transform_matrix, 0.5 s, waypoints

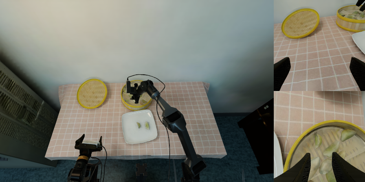R 472 45 119, 21 46 -86, 97 1 24, 34. L 171 283 139, 92 -5 -38, -10 -99 -11, 99. Camera -90 0 1005, 57 1 -82, -2 -100 -2
right matrix: -0.122 0.971 0.206 0.472 0.888 0.014 0.459 0.045 0.443 0.239 -0.864 0.119; gripper: 0.034
left matrix: 0.367 -0.099 0.925 0.171 -0.136 -0.989 -0.052 0.283 0.920 -0.107 -0.377 0.139; gripper: 0.099

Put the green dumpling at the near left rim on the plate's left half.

right matrix: -0.063 0.980 0.187 0.485 0.906 -0.022 0.423 0.076 0.419 0.196 -0.886 0.043; gripper: 0.035
left matrix: 0.367 -0.100 0.925 0.171 -0.136 -0.989 -0.053 0.283 0.920 -0.106 -0.376 0.139
